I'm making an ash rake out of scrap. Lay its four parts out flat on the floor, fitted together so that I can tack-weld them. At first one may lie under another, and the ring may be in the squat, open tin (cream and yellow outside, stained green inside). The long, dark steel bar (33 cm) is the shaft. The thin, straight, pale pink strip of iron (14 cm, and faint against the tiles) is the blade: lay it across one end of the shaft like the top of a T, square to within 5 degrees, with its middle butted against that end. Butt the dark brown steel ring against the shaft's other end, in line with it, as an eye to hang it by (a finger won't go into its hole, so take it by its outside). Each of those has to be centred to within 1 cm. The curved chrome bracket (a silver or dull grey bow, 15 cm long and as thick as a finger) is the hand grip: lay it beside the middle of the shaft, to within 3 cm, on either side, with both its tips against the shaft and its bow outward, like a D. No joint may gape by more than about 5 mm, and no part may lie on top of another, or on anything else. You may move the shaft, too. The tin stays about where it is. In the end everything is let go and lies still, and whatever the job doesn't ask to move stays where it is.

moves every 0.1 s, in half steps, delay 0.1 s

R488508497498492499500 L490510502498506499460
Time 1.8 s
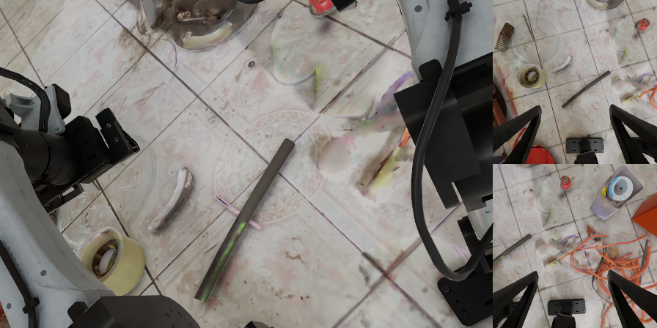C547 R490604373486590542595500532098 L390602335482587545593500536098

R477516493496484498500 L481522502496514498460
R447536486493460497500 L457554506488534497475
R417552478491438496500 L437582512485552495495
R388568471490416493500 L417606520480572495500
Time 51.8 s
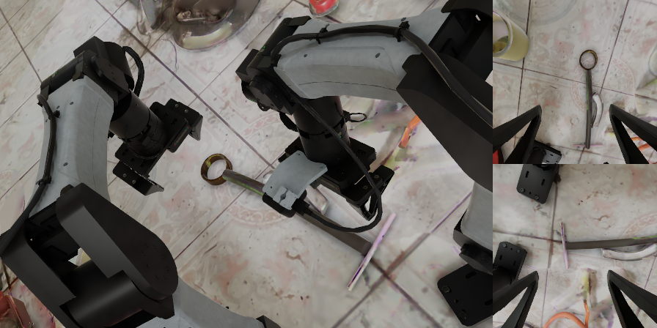C547 R455650328481596478428501570097 L394634353479596517564501577097

hold
hold
hold
hold
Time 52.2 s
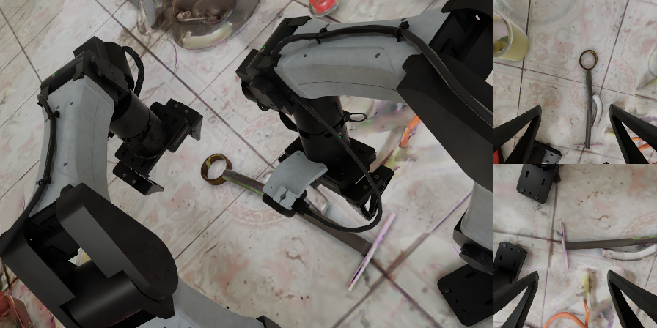C547 R455650328481596478428501570097 L394634353479596517564501577097

done
